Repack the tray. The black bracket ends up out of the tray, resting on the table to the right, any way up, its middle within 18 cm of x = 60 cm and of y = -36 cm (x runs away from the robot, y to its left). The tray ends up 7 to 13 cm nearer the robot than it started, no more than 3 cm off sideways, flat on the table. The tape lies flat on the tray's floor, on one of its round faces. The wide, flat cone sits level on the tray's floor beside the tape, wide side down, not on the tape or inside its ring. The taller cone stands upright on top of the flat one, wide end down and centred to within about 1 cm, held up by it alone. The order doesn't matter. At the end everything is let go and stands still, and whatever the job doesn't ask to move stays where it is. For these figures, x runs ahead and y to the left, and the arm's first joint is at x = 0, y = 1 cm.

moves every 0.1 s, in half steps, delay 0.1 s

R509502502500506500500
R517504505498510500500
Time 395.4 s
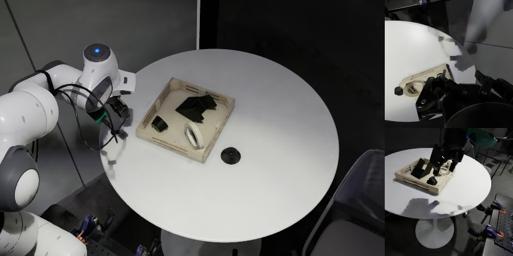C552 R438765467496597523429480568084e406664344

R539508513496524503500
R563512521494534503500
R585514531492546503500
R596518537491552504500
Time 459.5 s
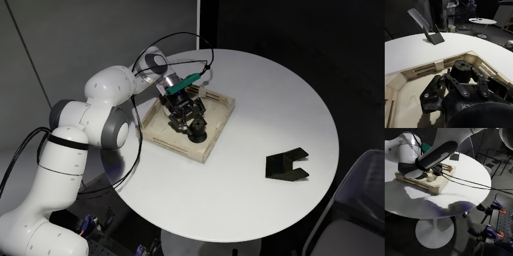C552 R512798471555550433423499436061e435718415

R505516503
R505512503
R505508503
R505506503
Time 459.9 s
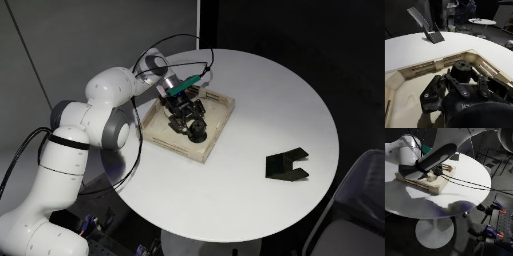C552 R512800471555549432423498436061e435719416

R505504503
R505504503
R505504503
R503504504
R502504502
R502504502
R502504502
R502504502
R502504502
R502504502
R502504502
R502504502
R502504502
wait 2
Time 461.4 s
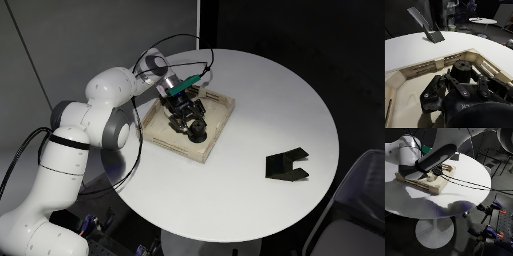C552 R512800472555550433423499436061e435719416

hold
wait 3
R502502500500500500523
R502502500500500500523
R500500500500500500523
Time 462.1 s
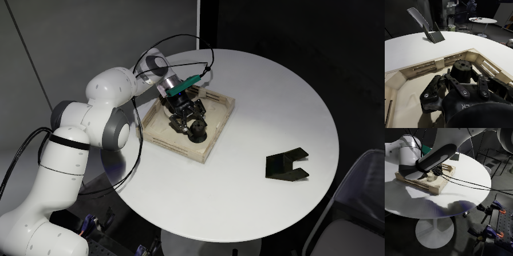C552 R512800472555550433423500437064e435719416

R500500498500500500517
R498500498500500500509
hold
hold
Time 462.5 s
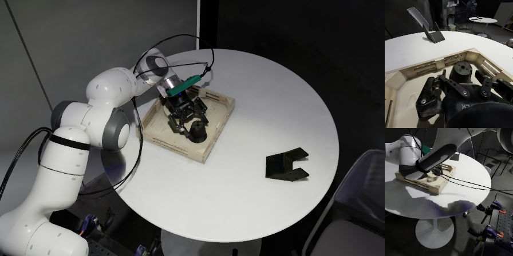C552 R512800472555550433423500437084e435719416

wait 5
R494488503
R491478508
R482462513504504499500
R475444517508508501500
R465438510519518503500
R462438501527528503500
R460446493534534506500
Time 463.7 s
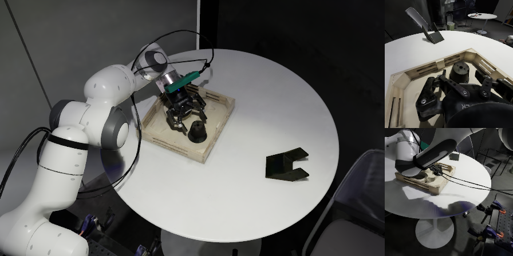C552 R509795474551556434419505441084e435716414

R463456485536538508500
R461468479536538508500
R461478475538538507500
R459488477538538507500
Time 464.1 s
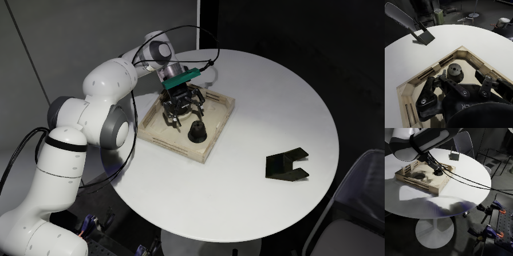C552 R504790474536569438409512460084e437709410

R459492475540538507500
R457494475540536505500
R456492473540536505500
R456492472540536505500
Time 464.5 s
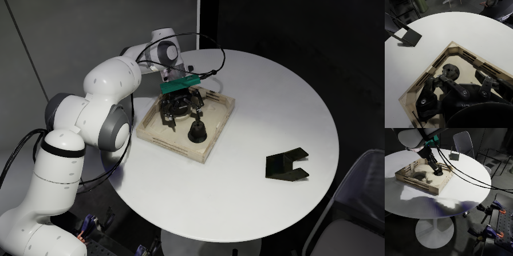C552 R501791473524581446403515479084e438700404

R454490470540536505500
R453490468540536505500
R453490468540536505500
R453490468540536505500
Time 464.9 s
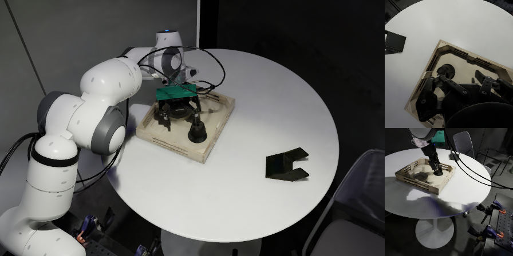C552 R495791471512592463401514504084e438689394

R453490468540534505500
R455490468538532505500
R457488467533530504500
R462488470527524503500
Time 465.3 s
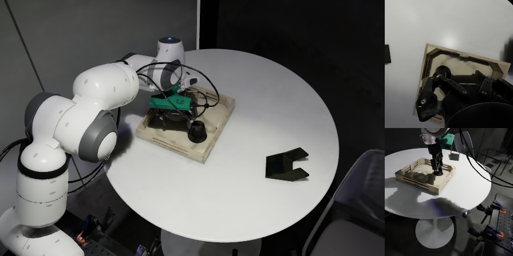C552 R491792469504598479403509523084e436681386

R467488474523520502500
R468490480523518502500
R470490483523518502500
R474490482521516502500
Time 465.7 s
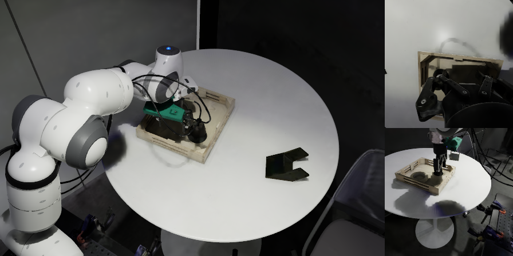C552 R487791467501600491407504536084e433676378

R479488484516512501500
R483488487510506500500
R486488490
R489488494
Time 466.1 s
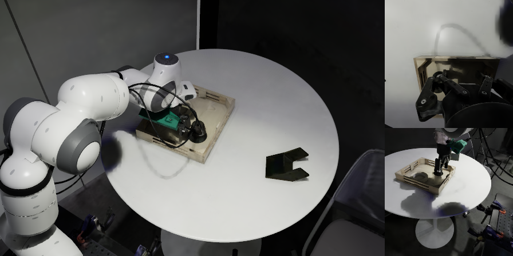C552 R485791465499600499410500543084e431673374

R491490498
R494490499
R496490499
R496490499
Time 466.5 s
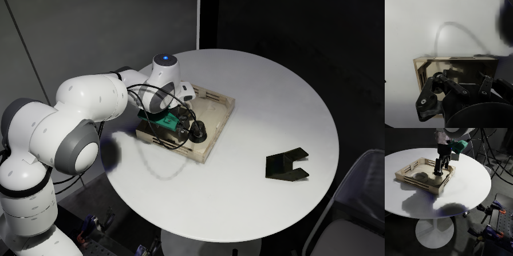C552 R484791465499600499410500544084e430673373

R496490499
R496490499
R498492498
R500496498
hold
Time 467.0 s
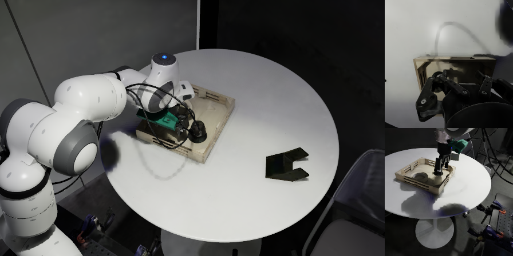C552 R484790465499600500410499543084e430672373

hold
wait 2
R502512500
R502522500
R502548500
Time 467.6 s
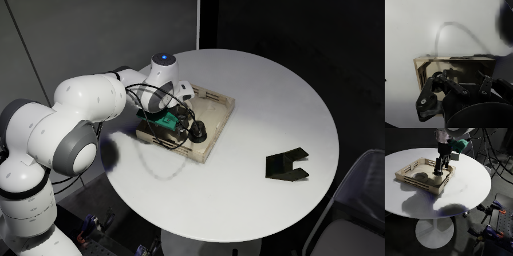C552 R483791465499600500410499543084e430672373

R505570503
R504576501
R504572499
R501552496
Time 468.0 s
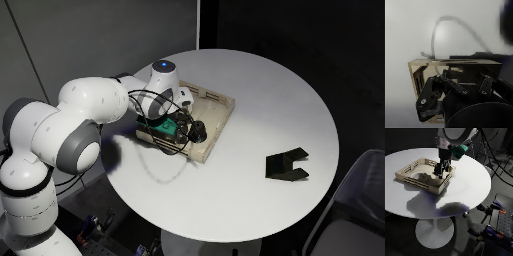C552 R483799464499600500410499543084e431674374

R501530492
R497516486
R497508484
R494504479
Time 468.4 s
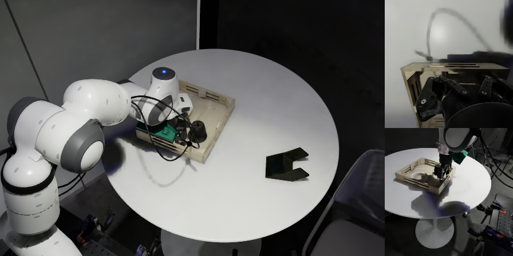C552 R482803463498600500410499543084e432674376

R488502470
R480502459
R474500450
R466500439
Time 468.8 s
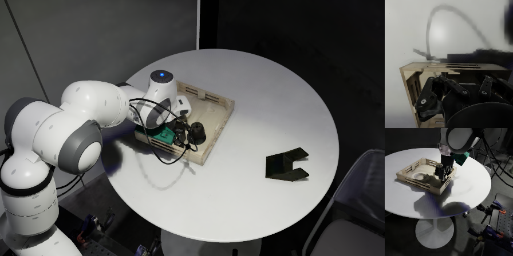C552 R481804460499600500410499543084e431673374

R461498430
R456496425
R453494421
R451494424
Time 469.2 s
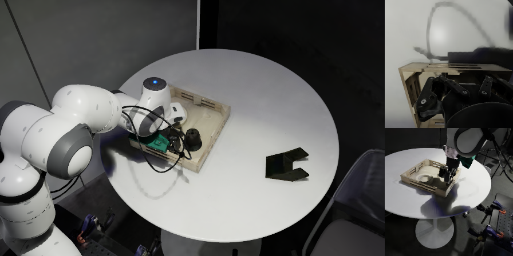C552 R475804450499600499409500542084e426670368

R454494425
R462492440
R471492454
R483484477
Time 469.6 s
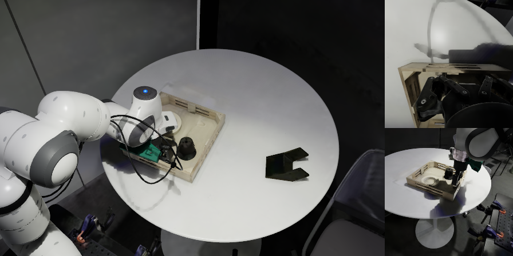C552 R470804442500600499409500542084e422667362

R493478493
R499446504
R501416508
R499378506
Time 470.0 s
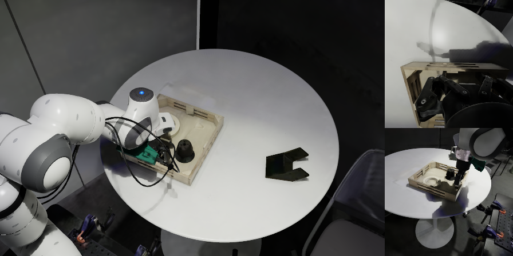C552 R469801441500600500409500542084e419666359

R499350506
R499362506
R497386505
R496430503
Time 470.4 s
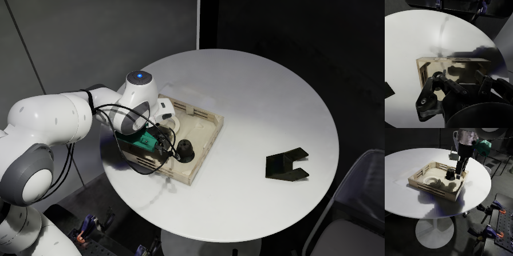C552 R470781441501600500409501542084e412665351

R496466503
R499486504
R499494506
R499494506
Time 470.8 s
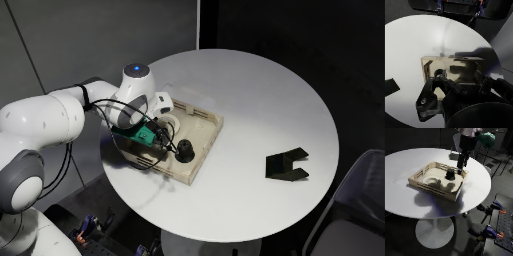C552 R469778441501600500409501542084e410664347

R499494506
R499494506
R499494506
R499494506
R501494508
R503494508
R503498508
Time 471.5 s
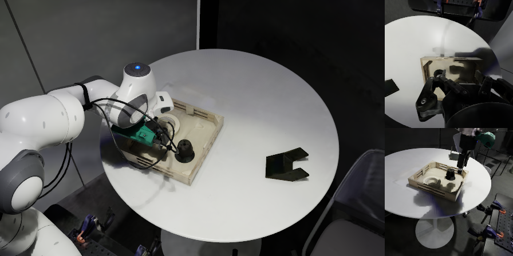C552 R469777441500600500409500542084e410664347

R503502506
R503504504
R503502504
R503502504
R503502504
R503502504
R503502504
R503502504
R503502504
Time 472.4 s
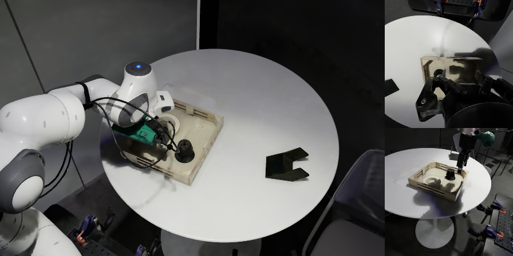C552 R469777441500600500409500542084e410664348

hold
hold
hold
hold
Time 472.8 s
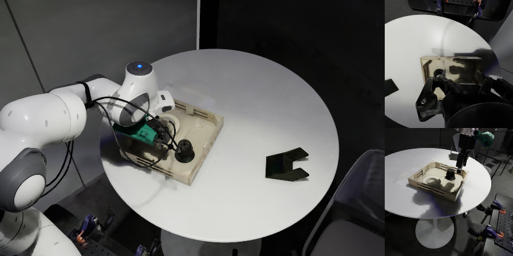C552 R469777442500600500409500542084e411664349

hold
hold
hold
hold
